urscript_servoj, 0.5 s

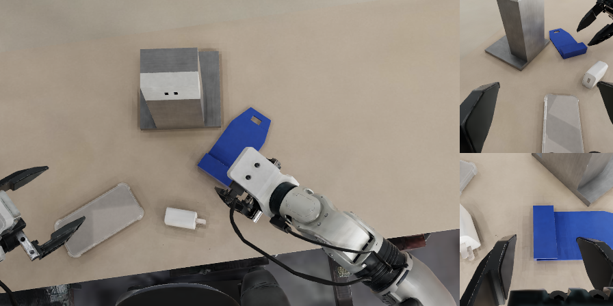R joints -22 -50 25 -33 48 51 3, 266 -50 51, 47 59 -66, 79 -61 1, 54. L joints 10 50 34 -28 -35 32 -66, 232 183 144, 55 -75 -37, -82 -57 -5, 81. Camera 81 -36 935, 24 -1 -97, -6 -100 0
servoj([-0.3813, -0.8666, 0.4352, -0.5836, 0.8450, 0.8885, 0.0570]) # right
rq_move(84) # right
servoj([0.1659, 0.8786, 0.5912, -0.4870, -0.6045, 0.5602, -1.1524]) # left
rq_move(0) # left

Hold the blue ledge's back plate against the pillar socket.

servoj([-0.4006, -0.7990, 0.5213, -0.4711, 0.7487, 0.8082, 0.0827]) # right
rq_move(82) # right
